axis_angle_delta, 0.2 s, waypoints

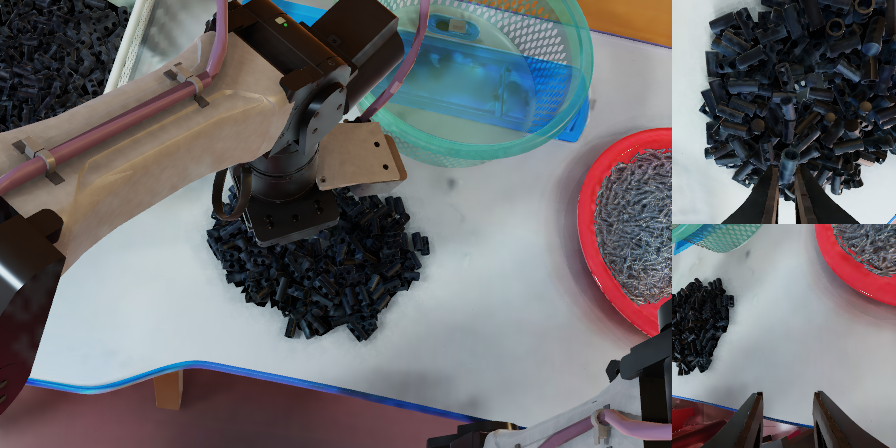R 53 -405 98, 74 17 -65, -30 -79 -54, 25. L 264 -173 63, 6 -12 -99, -100 -8 -5, 8. Camera -40 -31 759, 36 -24 -90, -26 -95 15

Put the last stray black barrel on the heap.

right position: 0.6 -0.2 1.4; rotation: 0.22 -0.84 -0.50 4.2; gripper: 2.6
left position: 0.5 -2.3 0.1; rotation: -0.35 0.07 0.93 10.0; gripper: 0.4
